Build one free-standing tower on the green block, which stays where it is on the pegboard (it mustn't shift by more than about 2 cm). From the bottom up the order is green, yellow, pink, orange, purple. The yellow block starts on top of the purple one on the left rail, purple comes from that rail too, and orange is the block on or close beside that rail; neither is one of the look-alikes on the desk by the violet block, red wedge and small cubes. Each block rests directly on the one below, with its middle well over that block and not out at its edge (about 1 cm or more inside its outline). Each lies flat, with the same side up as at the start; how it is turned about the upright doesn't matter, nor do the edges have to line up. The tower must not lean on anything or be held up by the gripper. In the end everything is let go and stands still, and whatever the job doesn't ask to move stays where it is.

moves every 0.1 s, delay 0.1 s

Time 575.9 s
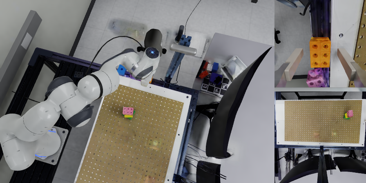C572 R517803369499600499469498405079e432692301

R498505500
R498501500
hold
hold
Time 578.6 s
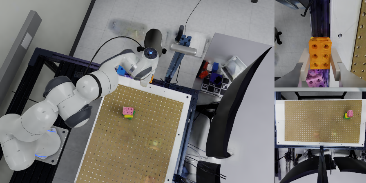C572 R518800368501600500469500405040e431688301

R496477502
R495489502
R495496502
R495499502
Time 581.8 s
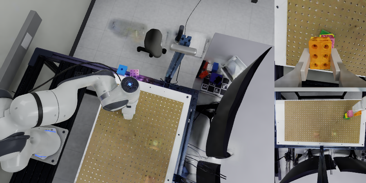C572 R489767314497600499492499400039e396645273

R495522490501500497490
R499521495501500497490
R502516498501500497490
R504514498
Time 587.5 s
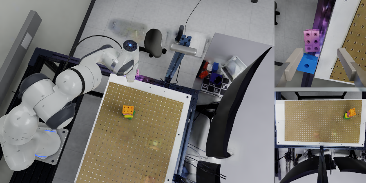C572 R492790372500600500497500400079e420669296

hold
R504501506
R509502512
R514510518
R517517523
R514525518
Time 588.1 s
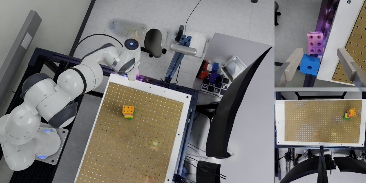C572 R494790375500600500497500400079e421672298

R510531512
R505532505
R502531501
R499524499
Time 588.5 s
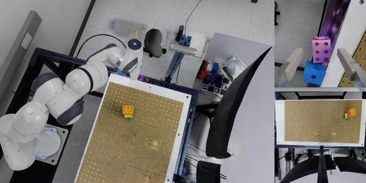C572 R496799378499600500497500400079e425679301

R496519498
R497511498
R498504498
R498501498
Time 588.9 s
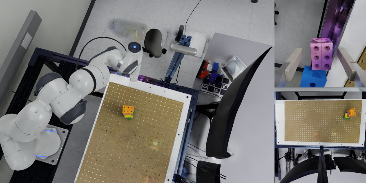C572 R495805378499600500496500400079e426682302

R499499498
R499499498
R499499497
R498499497
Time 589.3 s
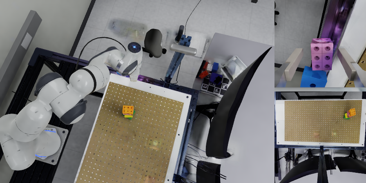C572 R495805379499600500496500400079e426682302

R497499497
R497497497
R498496497
R499495498
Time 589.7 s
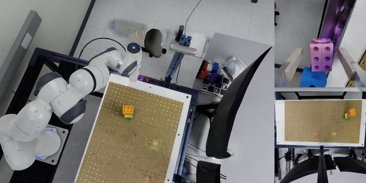C572 R495806378500600500497500400079e426682303

R499496498
R499498499
hold
hold
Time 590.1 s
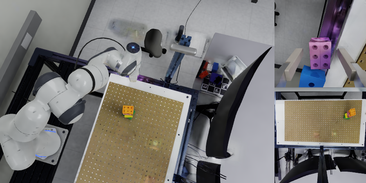C572 R495805378500600500497500400079e425681302

hold
hold
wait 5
R501501501500500500460
R501501501500500500460
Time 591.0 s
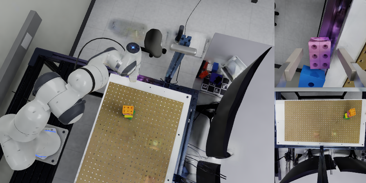C572 R495805378500600500497500400072e425681302

R501501501500500500460
R501501501500500500460
R500501501500500500461
R500501501500500500461
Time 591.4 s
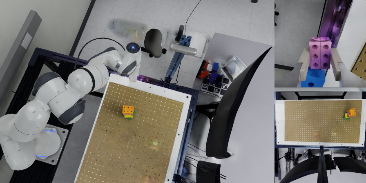C572 R495805378500600500497500400041e425680302

R500501501500500500461
R498495499
R496489497
R496474497
R496460497
R497458498
R497461500
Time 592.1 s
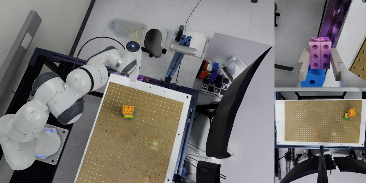C572 R496800378501600500497500400041e424679302

R495473500
R493485500
R493493500501500503490
R493496499501500503490
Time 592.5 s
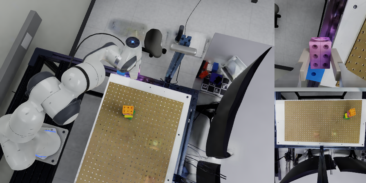C572 R497793378502600499497499400041e422675301

R493496499501500503490
R493496499501500503490
R494496499
R496496499
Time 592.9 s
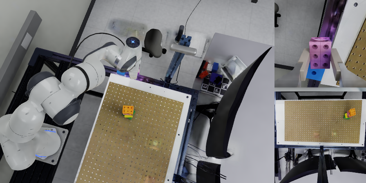C572 R496793378501600499496499400041e422675301

R498496498
R499497497
R500498497
R499500498
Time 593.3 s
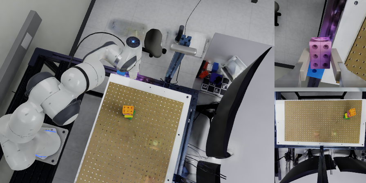C572 R495792378500600500496500400041e422675300

hold
hold
hold
hold
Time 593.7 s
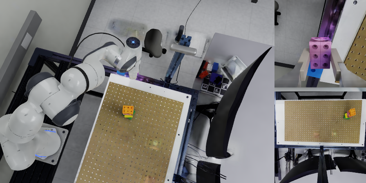C572 R495792378499600500497500400041e422674300

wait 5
R499497495
R497493489
R494483473
R492475459
R489462442
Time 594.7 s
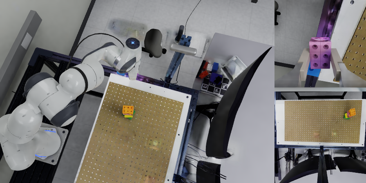C572 R494790375499600500497500400041e421671298

R487453431
R484447424500502499490
R482445422
R481445422500502499490
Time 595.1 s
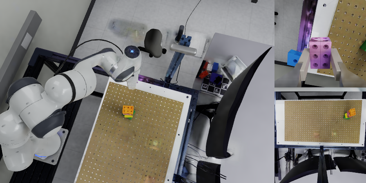C572 R493778356499600500496500400041e413659287

R480446423500502500490
R481448424
R482448425499502500490
R488458432
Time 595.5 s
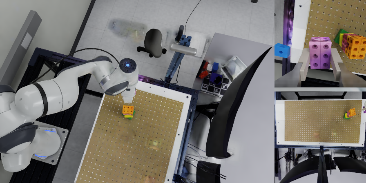C572 R489762333499600501494501400041e398647277

R493467438499502499490
R497489452
R500508463
R500523479
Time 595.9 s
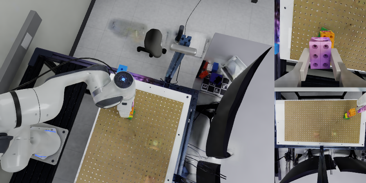C572 R487753314500600499492499400041e386642272

R502530490
R503527497
R505524500
R507518501
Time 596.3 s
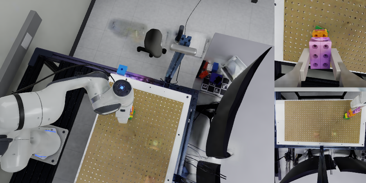C572 R485761310499600499492499400041e386642271

R508514501
R509510501
R509508500
R509505500
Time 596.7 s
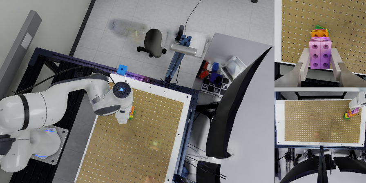C572 R484765310499600500492500400041e388643271

R510503500
R510502500
R510502501
R510502501
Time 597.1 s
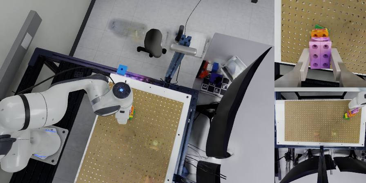C572 R484765310499600500492500400041e388643271

R509502500
R508502500
R507501500
R505500500
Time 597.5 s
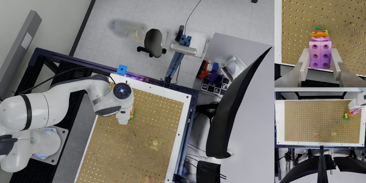C572 R485766310500600501491500400041e389643271

R503499500
hold
hold
R498499500
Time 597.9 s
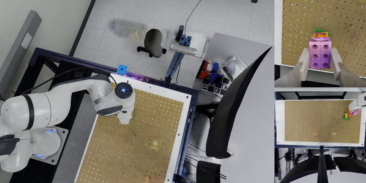C572 R487766310500600500492500400041e390643271

R498499500
R498499500
R498499500
R498499500
R498499500
R498499500
R498499500
R499499500500501500540
R499499501500501500540
R499499501500501500533
R499499501500501500513
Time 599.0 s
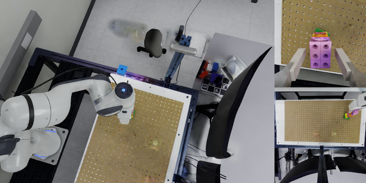C572 R487766310500600500492500400073e390643271

hold
hold
hold
R496492498
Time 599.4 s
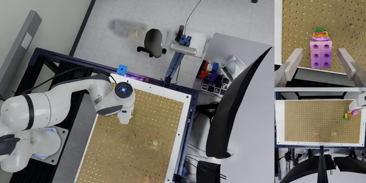C572 R487766310500600500492500400079e390643271

R493486497
R492469497
R491454499
R479449505
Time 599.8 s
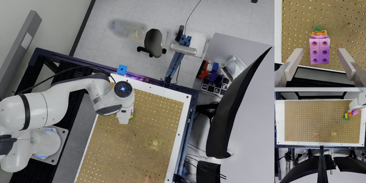C572 R486762309499600499492498400079e387643271

R466452511
R454467517
R446481519503500500500
R452494515
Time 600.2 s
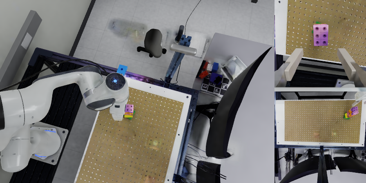C572 R478748312500600498492498400079e376640270

R462500510
R476502505
R487502503503501500500
R493502503503501500500
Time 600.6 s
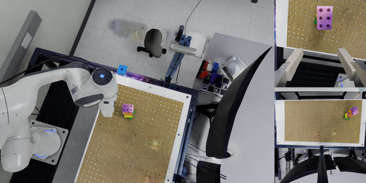C572 R469746314500600497493497400079e367639269

R495502504503501500500
R495502504503501500500
R496502503
R498501502
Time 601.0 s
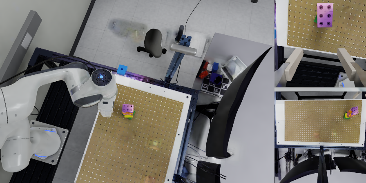C572 R467747315499600499491498400079e366639269

hold
hold
R502499498
R502500498
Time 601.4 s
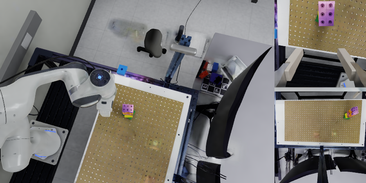C572 R467747315500600500491500400079e365639269

R502500499
hold
hold
hold
